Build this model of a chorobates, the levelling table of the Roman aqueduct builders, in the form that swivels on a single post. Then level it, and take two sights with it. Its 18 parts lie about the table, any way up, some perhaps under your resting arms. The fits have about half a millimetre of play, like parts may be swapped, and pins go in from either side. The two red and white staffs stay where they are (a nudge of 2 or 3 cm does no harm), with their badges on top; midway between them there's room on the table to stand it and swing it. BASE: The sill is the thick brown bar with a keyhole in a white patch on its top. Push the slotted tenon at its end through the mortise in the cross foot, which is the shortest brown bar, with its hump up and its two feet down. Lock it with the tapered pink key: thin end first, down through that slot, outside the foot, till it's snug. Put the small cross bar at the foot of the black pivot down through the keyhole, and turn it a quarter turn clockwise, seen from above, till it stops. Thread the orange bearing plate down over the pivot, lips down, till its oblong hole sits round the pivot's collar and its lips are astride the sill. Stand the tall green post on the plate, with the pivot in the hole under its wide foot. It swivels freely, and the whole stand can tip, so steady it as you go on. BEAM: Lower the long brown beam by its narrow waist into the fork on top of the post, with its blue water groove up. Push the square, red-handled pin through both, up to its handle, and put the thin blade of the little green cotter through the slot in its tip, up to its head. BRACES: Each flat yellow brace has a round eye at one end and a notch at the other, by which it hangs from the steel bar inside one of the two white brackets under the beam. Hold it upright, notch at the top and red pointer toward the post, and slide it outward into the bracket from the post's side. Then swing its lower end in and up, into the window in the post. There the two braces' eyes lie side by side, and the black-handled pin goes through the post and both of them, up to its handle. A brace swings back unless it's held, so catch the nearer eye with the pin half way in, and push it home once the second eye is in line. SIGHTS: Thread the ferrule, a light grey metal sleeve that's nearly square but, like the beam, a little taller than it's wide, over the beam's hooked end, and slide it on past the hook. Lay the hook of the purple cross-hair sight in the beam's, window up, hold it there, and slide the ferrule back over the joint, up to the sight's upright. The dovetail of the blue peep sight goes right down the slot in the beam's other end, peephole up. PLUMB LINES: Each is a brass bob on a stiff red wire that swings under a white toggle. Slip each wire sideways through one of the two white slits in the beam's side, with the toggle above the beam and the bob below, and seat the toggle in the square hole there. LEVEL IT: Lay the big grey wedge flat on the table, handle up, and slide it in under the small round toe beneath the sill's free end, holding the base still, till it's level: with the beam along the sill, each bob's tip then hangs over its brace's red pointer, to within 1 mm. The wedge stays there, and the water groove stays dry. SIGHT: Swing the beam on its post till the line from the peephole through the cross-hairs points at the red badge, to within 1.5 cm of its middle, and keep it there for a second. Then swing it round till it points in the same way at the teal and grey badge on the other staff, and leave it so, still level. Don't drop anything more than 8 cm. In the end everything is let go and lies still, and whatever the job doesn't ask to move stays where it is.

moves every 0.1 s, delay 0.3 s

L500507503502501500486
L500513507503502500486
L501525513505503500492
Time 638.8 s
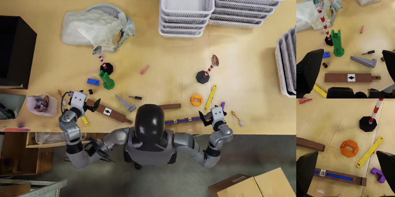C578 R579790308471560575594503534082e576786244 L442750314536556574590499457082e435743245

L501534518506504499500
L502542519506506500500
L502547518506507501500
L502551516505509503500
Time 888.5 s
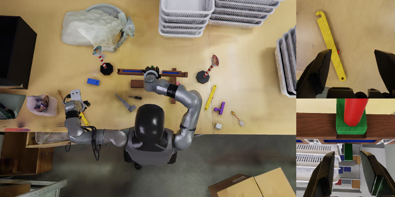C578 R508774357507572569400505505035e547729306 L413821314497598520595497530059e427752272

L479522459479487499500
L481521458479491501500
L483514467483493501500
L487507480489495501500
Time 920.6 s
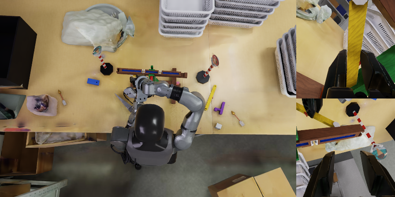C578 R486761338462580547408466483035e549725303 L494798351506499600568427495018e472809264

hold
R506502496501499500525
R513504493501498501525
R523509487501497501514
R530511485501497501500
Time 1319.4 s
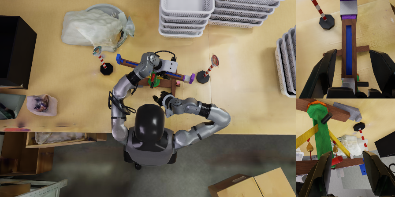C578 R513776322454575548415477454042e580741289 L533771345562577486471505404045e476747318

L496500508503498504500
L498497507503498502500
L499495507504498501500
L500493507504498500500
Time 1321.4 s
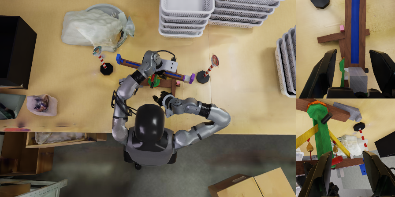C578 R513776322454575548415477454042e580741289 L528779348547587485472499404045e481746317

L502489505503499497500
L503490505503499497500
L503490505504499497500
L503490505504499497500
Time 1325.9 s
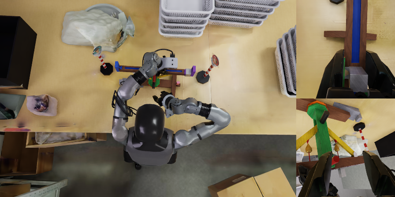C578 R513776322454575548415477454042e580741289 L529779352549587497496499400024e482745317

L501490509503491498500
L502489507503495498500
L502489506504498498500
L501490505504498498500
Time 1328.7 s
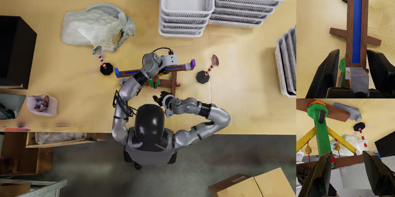C578 R513776322454575548415477454042e580741289 L529779355549587505513499401038e483745316

L501489505504499498500
L501489506504499498500
L501489506504498498500
L501489506504498498500
L501489505504499498500
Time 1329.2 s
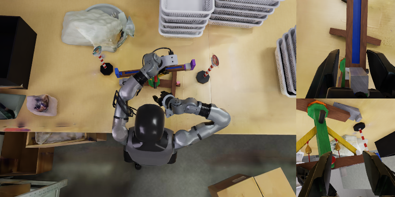C578 R513776322454575548415477454042e580741289 L529779355549587505513499401038e483745316

L501489505504499498500
L501489505504499498500
L501489505504499498500
L501489505504499498500
L501489506504499498500
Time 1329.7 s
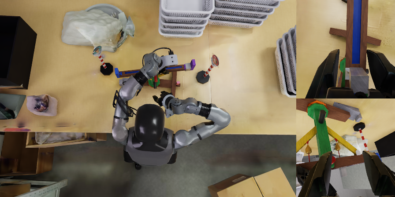C578 R513776322454575548415477454042e580741289 L529779355549587505513499401038e483745316

L501489506504499498500
L501489506504499498500
L501489505504499498500
L501489505504499498500
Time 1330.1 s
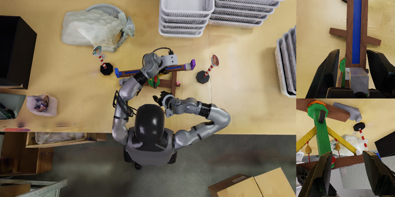C578 R513776322454575548415477454042e580741289 L529779355549587505513499401038e483745316

L501489505504499498500
L501489505504498498500
L501489505504498498500
L499489504504499496500
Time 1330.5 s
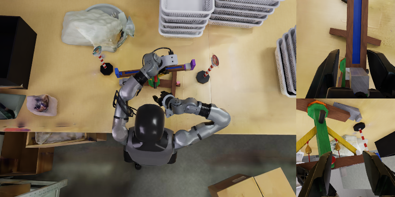C578 R513776322454575548415477454042e580741289 L529779355549587505513499401038e483745316

L498488504504499493500
L498489502504499492500
L500489501504500492500
L502488501504500494500
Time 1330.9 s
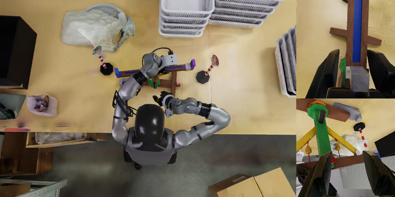C578 R513776322454575548415477454042e580741289 L528779355550586506514499401038e482745316

L503488502504500496500
L503488504504499497500
L502488505504499497500
L502488505504499497500
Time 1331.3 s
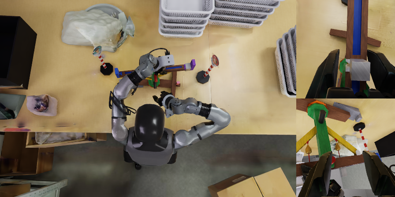C578 R513776322454575548415477454042e580741289 L527779354554584506513499401038e476746318

L502488505504499497500
L502488505503499497500
L501488505503499497500
L501488505504499497500
L502489505504499497500
L502489505504499497500
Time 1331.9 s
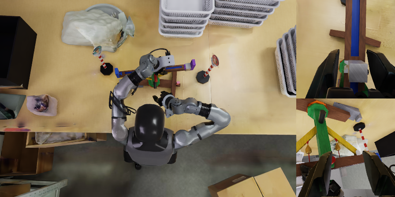C578 R513776322454575548415477454042e580741289 L527779354555584506513499401038e476746318

L502488505504499497500
L502488505504499497500
L502488505503499497500
L502488505503498497495
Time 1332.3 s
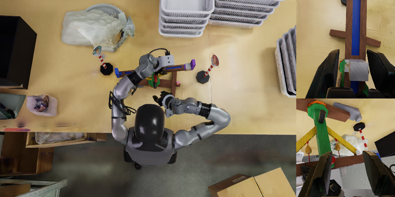C578 R513776322454575548415477454042e580741289 L527779354555583506513499401038e476746318

L502488505504498497495
L502489505504499498495
L502488504504499498495
L502488505504499498495
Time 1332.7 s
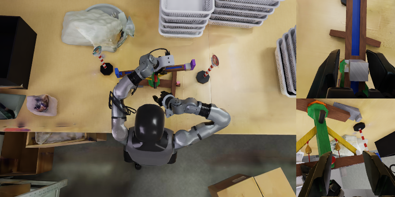C578 R513776322454575548415477454042e580741289 L527779354555583507513499401035e476746318

L502488505504499497495
L502488505504499497495
L503488505504499497495
L502488505503499497495
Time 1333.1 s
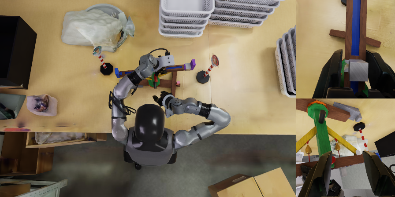C578 R513776322454575548415477454042e580741289 L527779354555583507514499401028e476746318

L502488505503499497495
L502488505504499498495
L502488505504499498495
L502489505504499498508
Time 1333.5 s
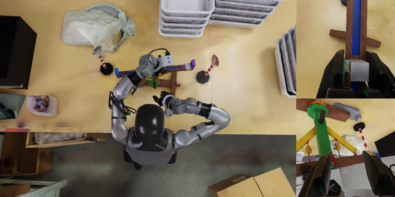C578 R513776322454575548415477454042e580741289 L527779354555583507514499401024e476746318

L503488505504499497500
L503488504504499497500
L502488505504499498500
L502488504504499497500
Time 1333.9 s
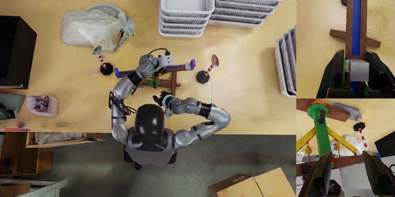C578 R513776322454575548415477454042e580741289 L527779354555583507514499401024e476746318

L502488505504499497500
L503488504504499497500
L502488505503499497500
L502488505503499497500
L502488505504499498500
L502489505504499498500
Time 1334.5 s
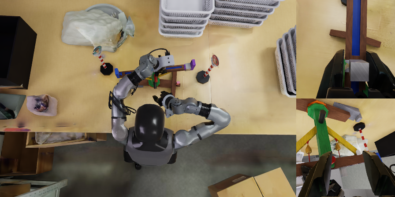C578 R513776322454575548415477454042e580741289 L527779354555583507514499401024e476746318

L503489505504499498500
L503488504504499498500
L502488507504496498500
L502488509504492497500
L501488510503488497500
L501488511503487497500
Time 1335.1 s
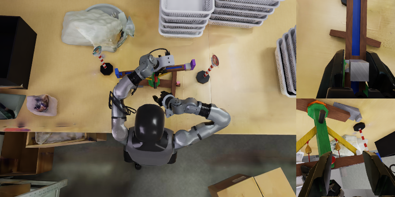C578 R513776322454575548415477454042e580741289 L527779354555583507514499401024e476746318

L501488511503486497500
L500488511503485497500
L500488511503484497500
L499488512503484497500
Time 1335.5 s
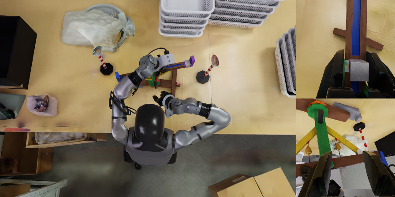C578 R513776322454575548415477454042e580741289 L527779356553583513525499403024e477746318

L498488512503483497500
L497488513503483497500
L497488512503483497500
L497488512503483497500
